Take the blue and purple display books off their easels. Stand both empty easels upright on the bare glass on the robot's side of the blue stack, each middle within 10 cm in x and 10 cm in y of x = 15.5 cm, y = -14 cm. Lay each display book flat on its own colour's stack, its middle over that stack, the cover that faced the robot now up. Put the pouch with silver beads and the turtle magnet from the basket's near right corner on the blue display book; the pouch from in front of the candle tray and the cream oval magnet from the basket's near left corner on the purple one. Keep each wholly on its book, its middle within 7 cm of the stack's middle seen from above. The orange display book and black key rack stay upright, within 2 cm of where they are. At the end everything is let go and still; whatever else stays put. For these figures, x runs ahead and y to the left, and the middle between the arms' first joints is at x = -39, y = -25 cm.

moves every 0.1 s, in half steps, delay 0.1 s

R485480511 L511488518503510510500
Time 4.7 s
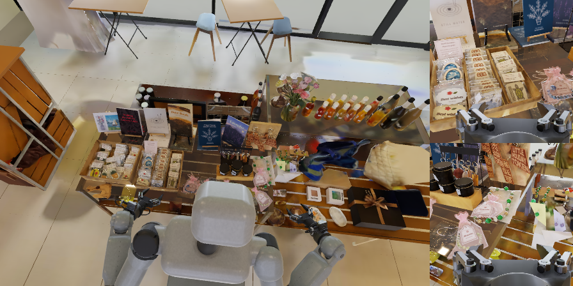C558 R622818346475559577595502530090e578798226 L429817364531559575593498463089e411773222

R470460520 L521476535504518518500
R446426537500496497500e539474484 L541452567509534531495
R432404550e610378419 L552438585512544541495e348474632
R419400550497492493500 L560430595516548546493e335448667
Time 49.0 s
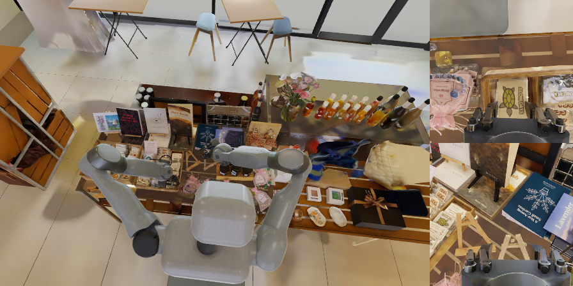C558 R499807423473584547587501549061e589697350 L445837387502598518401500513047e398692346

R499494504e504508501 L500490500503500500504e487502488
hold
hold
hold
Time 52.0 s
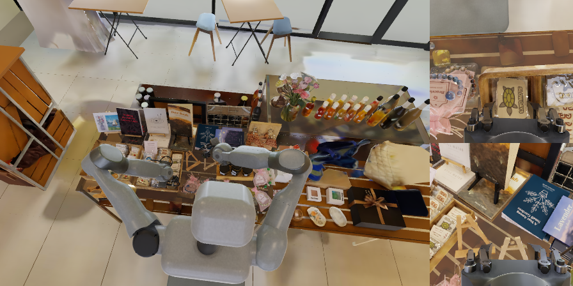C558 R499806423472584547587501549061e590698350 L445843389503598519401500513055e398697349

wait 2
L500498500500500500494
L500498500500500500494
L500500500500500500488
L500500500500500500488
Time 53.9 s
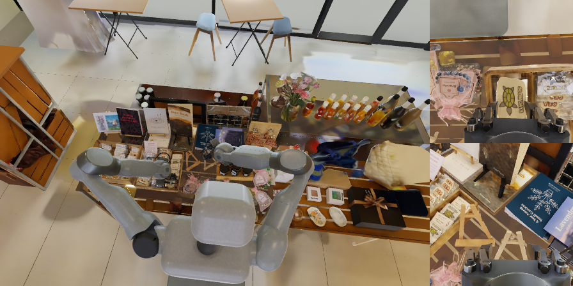C558 R501806419472586543577494563061e591694348 L444827386502598518401499515046e395686339

R560472420506414457500e503404441 L543394573504548508500
R560470420506414457500e481392437 L547398591506556509500
R564474423508412454500 L552410602507558510500
R560482420508410454500 L556422603507556510500
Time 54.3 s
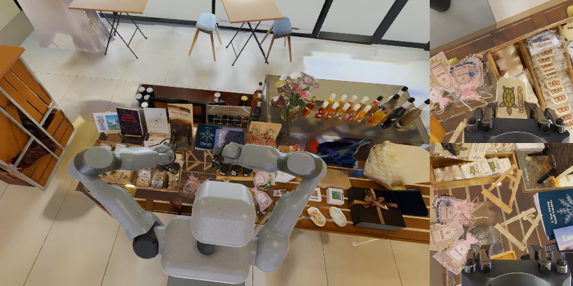C558 R512802403475592530522475595061e592679338 L452808398503598518413494548046e401677336

R557500425507408456500e464432454 L566444607506558509500e581474542
R555512431506408457500e466450468 L570462608506560509500e600478553
R553532440502406467505 L569484612506562512500
R546544444496404478505 L574500613505560511500
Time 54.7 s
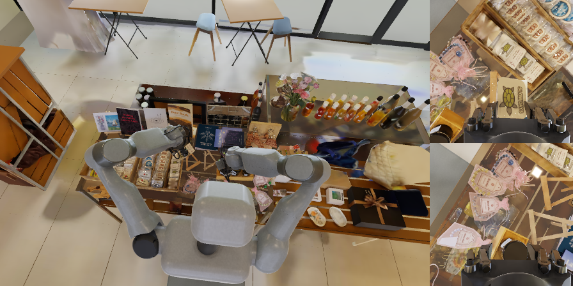C558 R521803389485597521450474583061e588669331 L466798418505598520442486581046e417673344

R551564453494406478507e518528520 L583508614503560510500e621528568
R549576456494404478505e519544536 L583506617505560511500e621540565
R541586458491404481507 L571516613506560512500
R539588459491404481505 L564528606505560511500
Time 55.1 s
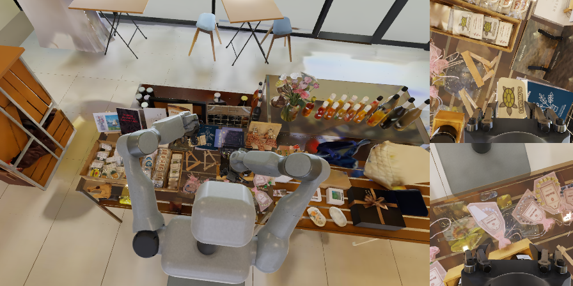C558 R530815380489599509405487528068e589673334 L482799440507598519485482597046e437680357

R537580463493416483505e504556545 L545560587504536508500
R532572466492426484500e511560540 L528584574505512504500e532610551
R518550476494450491500 L508610550e512618545
R509532484496470495500 L507620537
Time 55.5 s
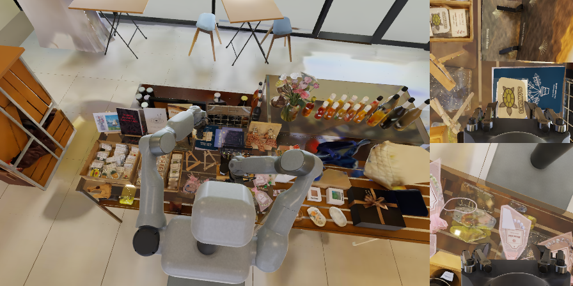C558 R537830374499600502404499471074e589682342 L490812456507598520508479598046e449698368

R504514491497486498500 L501592526
R502506494 L504560518
L503524512
L502508504e495518504
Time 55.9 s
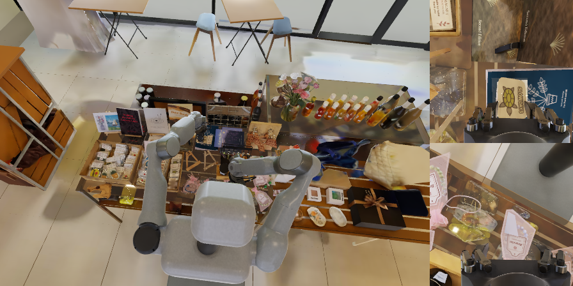C558 R538832373500600500407500462074e589684344 L490828460507598520507480598046e451713372

Le493510503
L507502497
L502504497
L502504497
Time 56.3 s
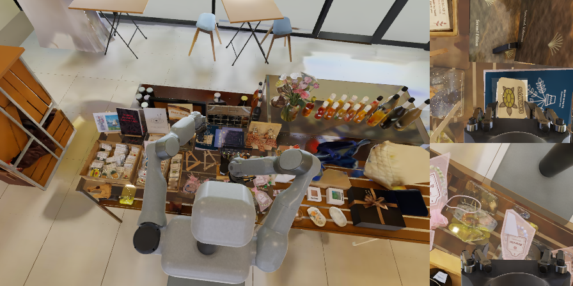C558 R538832373500600500407500462074e589685344 L490828461507598521507479597046e450715372

hold
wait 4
R490524500500502500500 L501518506
R480548498500506500500 L500534510
R476564492500508500500 L501546508
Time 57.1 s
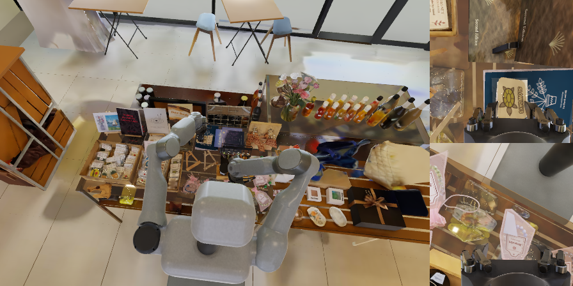C558 R537835373500600500407500463074e588687345 L491831461507598520507479598046e451717372

R476564492498508499500e494566535 L500546510500498500500
R485554494e507564527 L499536509e500548503
R486546495 L498526506e494538501
R496526499500502503494 L500514503498498499516
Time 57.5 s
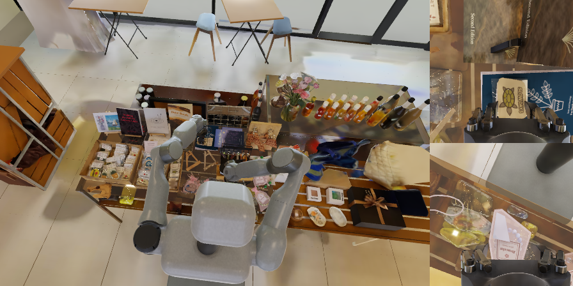C558 R533846372501600500406500467074e586696351 L491838463507598520507479598047e453725373

R499510502502500501494 L497510498498498499516
R500502503500500500488 L498504499500500500512
R502500501500500500488e514510498 L500504497
R502500501500502500488e514510498 L498504496
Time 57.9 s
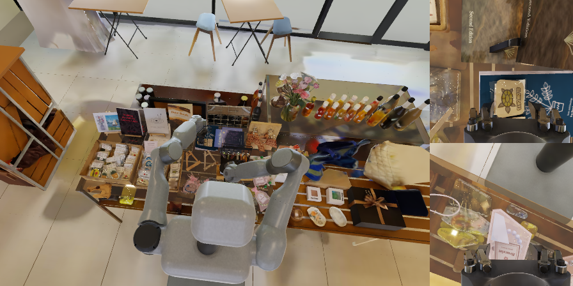C558 R533849372500600500406500466064e586699352 L491839464507598520506479598060e452727373

R499500502500502500488 L498504496
R500500500500500500488 L498504496
R498500499500500500488 L498504496
R498500499500500500488 L500502497
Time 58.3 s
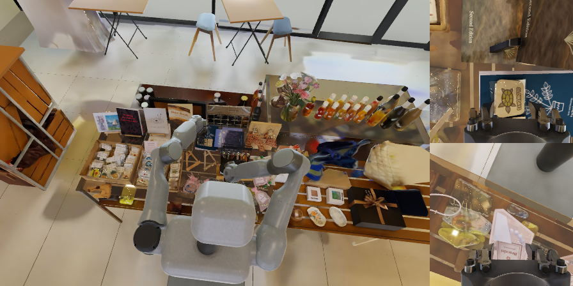C558 R533848372500600500406500467054e588700352 L491839464507598520506479598061e452727373

R498500499500500500494
R498500499500500500494
R500500500500500500494
R500500500500500500504
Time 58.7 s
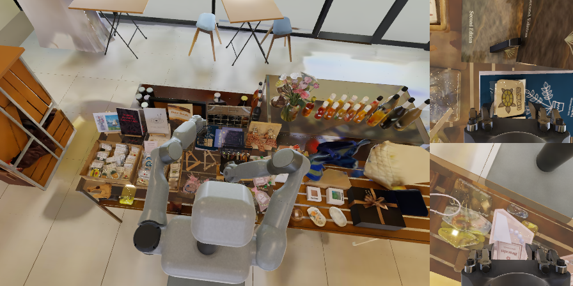C558 R533848372500600500406500467053e588699352 L491839464507598520506479598061e452726373

hold
R501474498 L497476493
R501446498 L495450489
R499400504 L493414490
R500370507e534420443 L493388493
R499356514e537416433 L490376476
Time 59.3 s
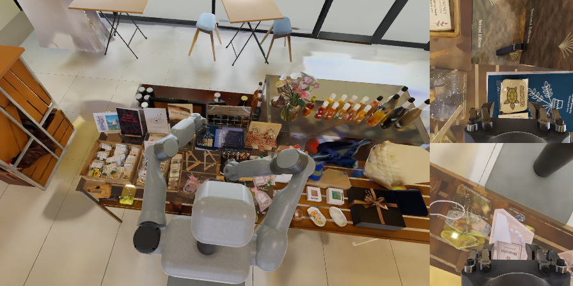C558 R533836370501600498406500467053e590692347 L489830460506598519507481598061e447717372

R500358517 L487374461e435398470
R504370535507516507500 L478380449e425402460
R508380547509532511500 L475386442
R515396568510560520500 L457410437498502499500
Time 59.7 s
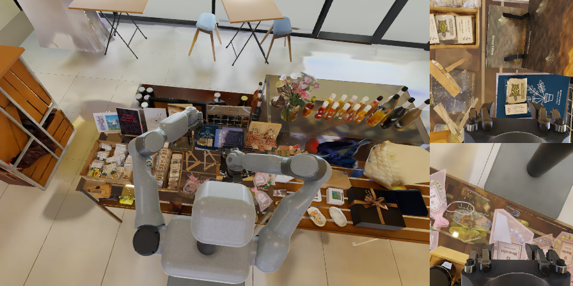C558 R533811372497600499404497474053e596678335 L484807451507598519506480598061e435698366

R519404583514582528500 L438430435497502500500
R523418598516592529500 L413462432493500503500
R519426600513592529500e557512455 L401480428490502503500
R510442609512584528500e540524482 L393494430489502505500
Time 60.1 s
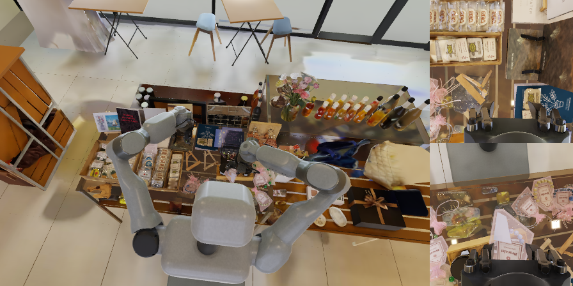C558 R535794388482598513407479529053e605673323 L471797437506599515508485599061e420686356

R497452614512576528500 L390496430490500503500
R486470621511572525500 L391496429490500503500
R479480628510570524500 L390496430490500503500e445474440
R472488628508568523500 L392496431490502503500e450476439
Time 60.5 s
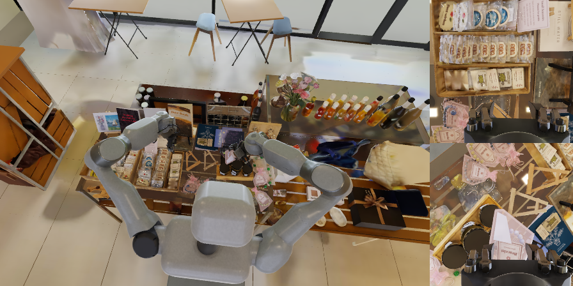C558 R534786412477592533443460571053e608677324 L448797421504600506509494599061e406682345

R469490631508568523500e468544568 L387496431492500504500
R470500626510568524500e464552573 L392504434492500504500
R470510624508570526500 L398510436490500503500
R477536607504550518500 L405528444493500503500
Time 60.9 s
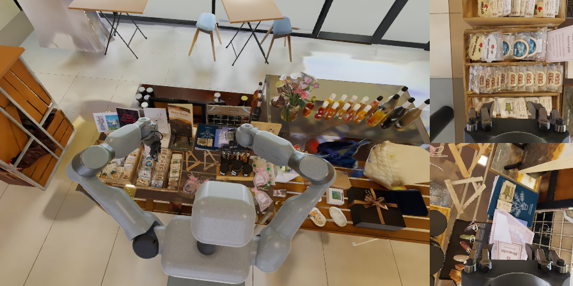C558 R531784438483585550493449585053e601685337 L426799406501600498511502599061e396680334

R479552601505530511500 L409542449496500502500
R495582588502514504500e435548559 L420568454
R500600579e434552553 L427584462
R512612575 L434594465e477534501
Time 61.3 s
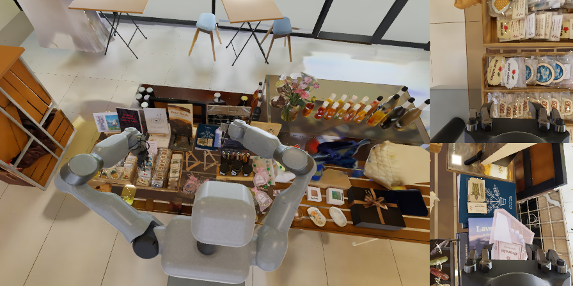C558 R528795457487583555514447584053e591697349 L409810396499600495512505599061e387685328

R512618575 L437600467e483536510
R511618570 L452574480500498500496
R511614567 L467548488
R506584549 L482518504
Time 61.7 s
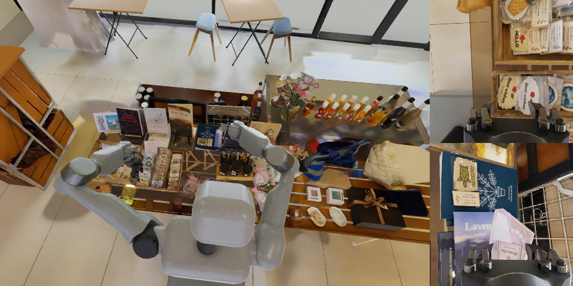C558 R530817472487583555513447583053e581711358 L399827388500600494511506599059e383691328

R504558532 L491504509
R498524516e491536506 L495496511
R501504508e502518501 L496496512
R498498503 L496494512
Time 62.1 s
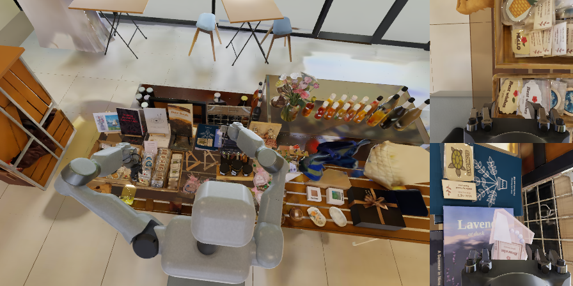C558 R531827477488583555513447584053e575722361 L398829388500600494511506599058e383693328

R505496504 L496494512
R503496502 L499496509
R502496504 L498496506
R502496504 L500498503
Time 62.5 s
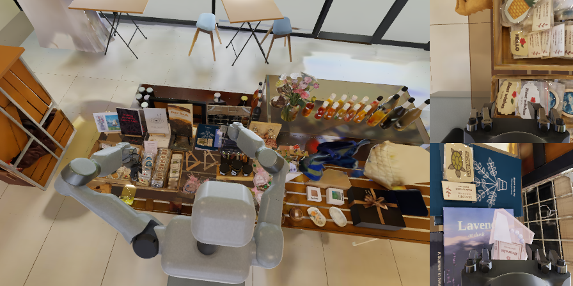C558 R531827477488583555513447584053e576723361 L397829389500600495511505599058e383693328

R500496503
hold
hold
R506516502 L502524501499500502495
R513534502 L503548502497502500495
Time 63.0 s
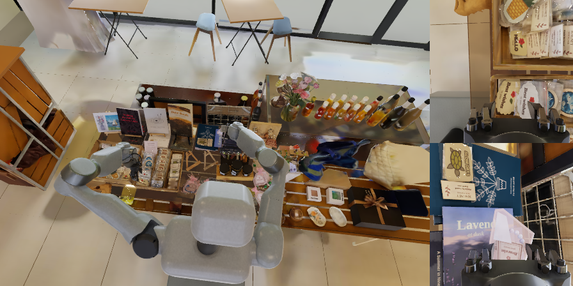C558 R531827477488583555513447584053e576723361 L397829389500600495511505599057e383693329

R519548501 L504562498496504502492
R520552500 L503562500497502500495
R514540501 L504546498
R506532499e504536498 L500532497e511514523
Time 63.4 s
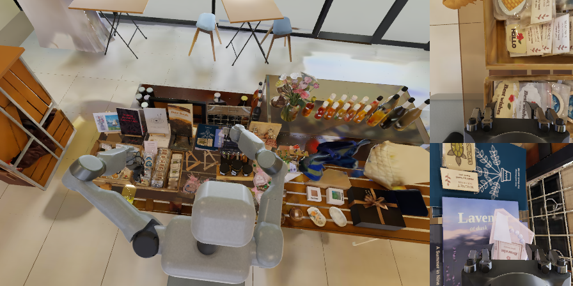C558 R534835478488583555513447584053e576728361 L398840390499600494512506599050e385698335

R497518500500500500514e507528497 L502516501500500500495e511504515
R497510498498502503510 L499506502499500502495
R504504501499502502507 L499502502497500500492
R506502502 L500502503497500500494
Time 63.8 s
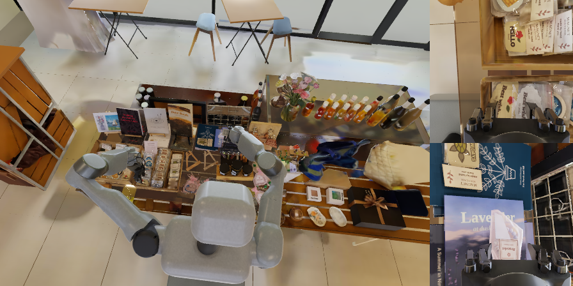C558 R534837478487583555513447584063e576732361 L398843390499600494512506599045e386700338

R504502498
R502502497
L501488498
L501476498
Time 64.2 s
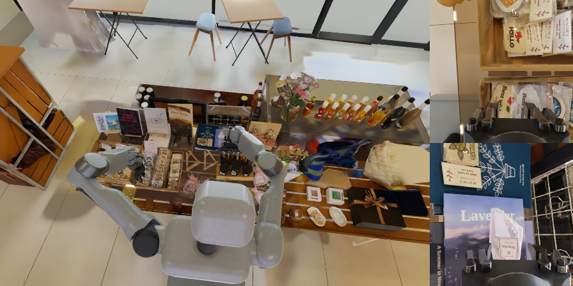C558 R534838478488583555513447584063e576732361 L398843391499600493512507599041e387699338

L497470500500500500507
L492470497500500500507
Re507512497 L492474494500500500511
Re510514497 L494478495500500500508
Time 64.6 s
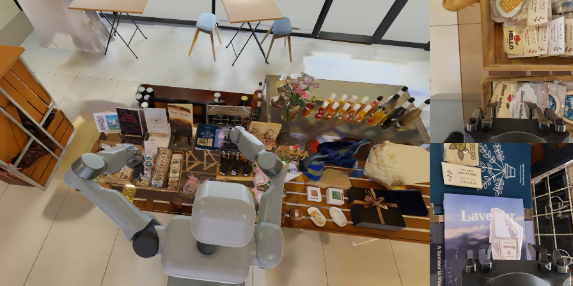C558 R534837478488583555513447584063e577732361 L398837391499600493512507599047e386696336

R498504499 L496488495500500500505
R501504498 L498496496
L499502494
L498502496
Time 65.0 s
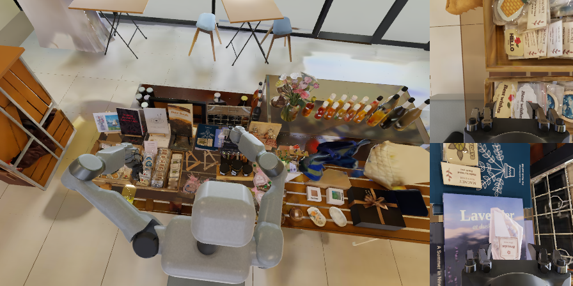C558 R534838478488583555514447584063e578733361 L397835391499600494512506599053e386695334

hold
hold
hold
hold
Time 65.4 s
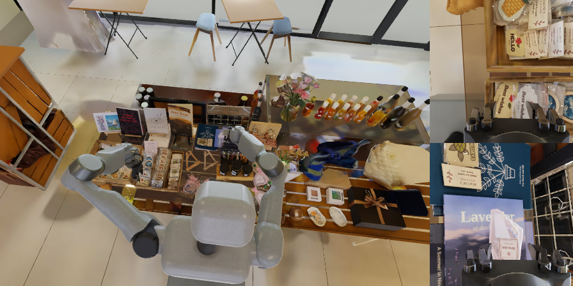C558 R534837478487583555513447584063e578734361 L397835390499600494512507599053e386695334

L495514496497496500500
L492528494496490499500
L491536491496490499500
L492534494497492500500
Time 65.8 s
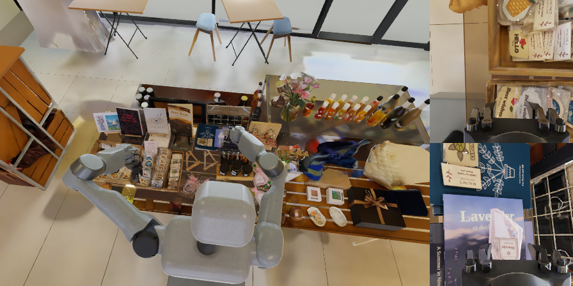C558 R534837478487583555514447584063e578734360 L396838389499600492509509599053e386697336

L497528498
L500524500
L502514501500500500494
L502508501500500500494
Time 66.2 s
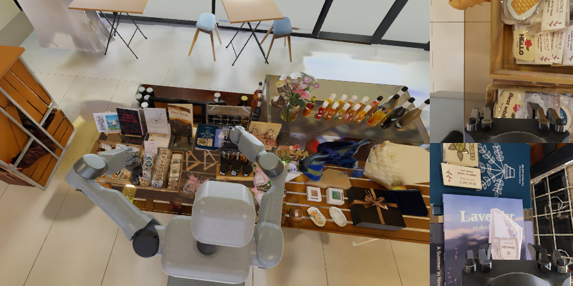C558 R534837478487583555514447584063e578734360 L395843389499600491506510599052e386700338

L502504501500500500488
L501504498500500500488
L502504497500500500488
L502504497500500500489
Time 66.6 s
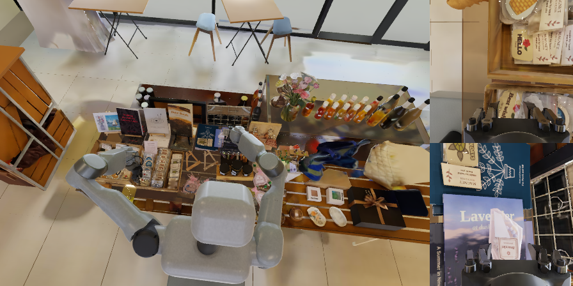C558 R534837478487583555514447584063e578734360 L395843389499600491506509599040e386701338

L501502496498500499491
L501502496498500499494
L500502497
hold
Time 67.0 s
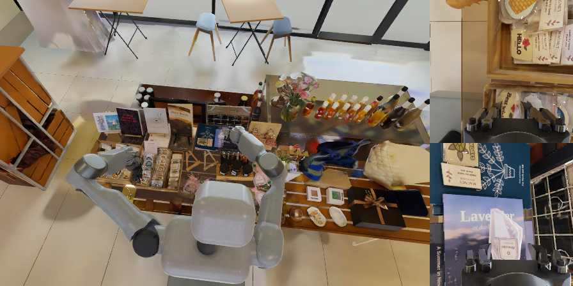C558 R534837478487583555514447584063e578734360 L395844389500600491506509599032e386700338

hold
L501484498
L501468498
L505456504502500501523
L507450510503500500523
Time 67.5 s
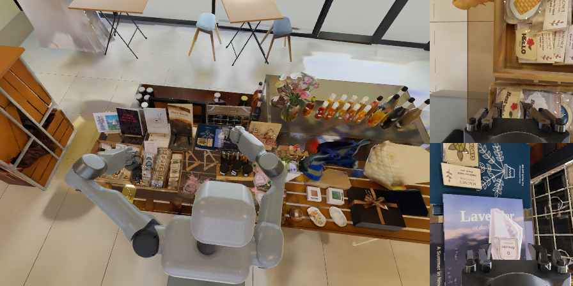C558 R534837478487583555514447584063e578734360 L395841388499599489506511599033e386699337

L507468507503500500517
L502486511503500500505
L500496507
L499494509
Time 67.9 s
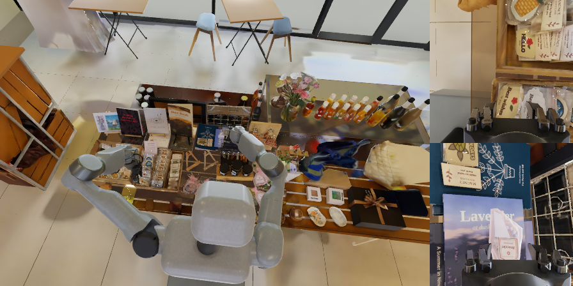C558 R534837478487583555514447584063e578734360 L396836388499599490506510599053e385696334

L500494507
L500496507
L500496507
L501498506
L501498506
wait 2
L508514506503506500500
L514530508506512499500
L514538501503512500495
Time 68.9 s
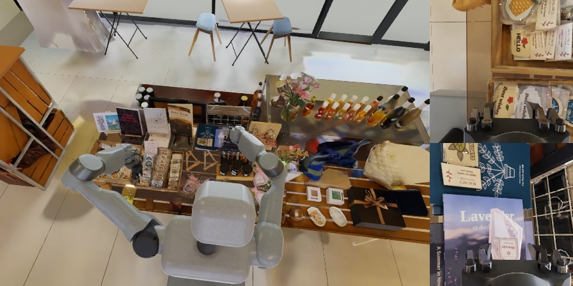C558 R534837478487583555514447584063e578734360 L397837390500600492509508599053e385697335

L512536497500510500495
L507528497
L501524498
L499514502499500502494
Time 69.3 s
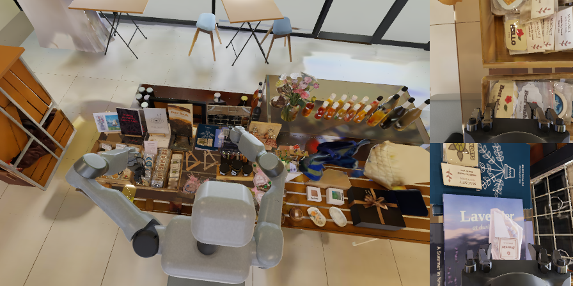C558 R534837478487583555514447584063e578734360 L399843389500600493514507599049e386699338

L498506506502500501494
L499502509502500501488
L499502509500500500489
L500502507500500500492
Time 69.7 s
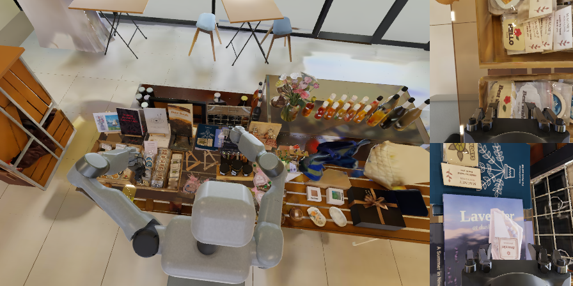C558 R534837478487583555514447584063e578734360 L399844391499600493514507599040e387700339

L499502504
L500490500
L500478500
L497470498499500502510
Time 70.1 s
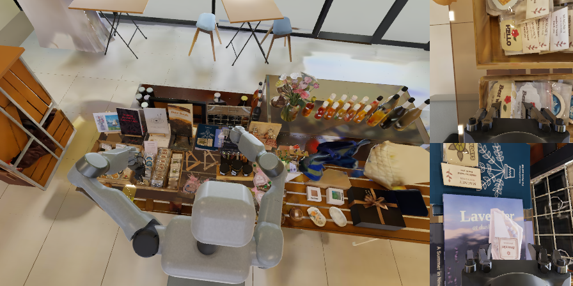C558 R534837478487583555514447584063e578734360 L399843392500600494514506599035e387700339

L491472491499500502511
L490476490499500502516
L491480491500500500511
L495488494498500499507
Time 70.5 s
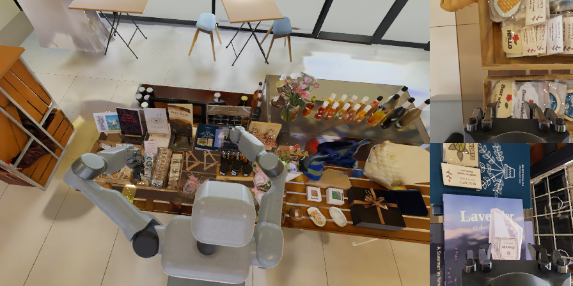C558 R534837478487583555514447584063e578734360 L398837391499600494514506599049e386696336

L497498493e504494501
L496502495
L497502498
hold
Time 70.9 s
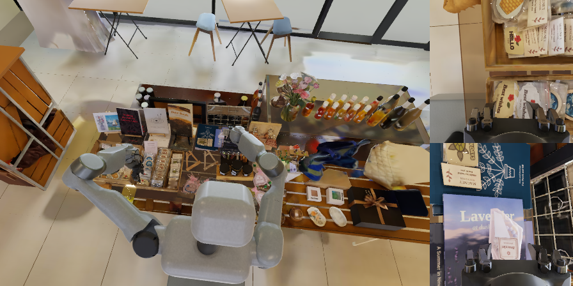C558 R534837478487583555514447584063e578734360 L398836390500600493514507599053e386696335

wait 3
L501514498
L504528498
L507534497500498500495
L506530502500498500495
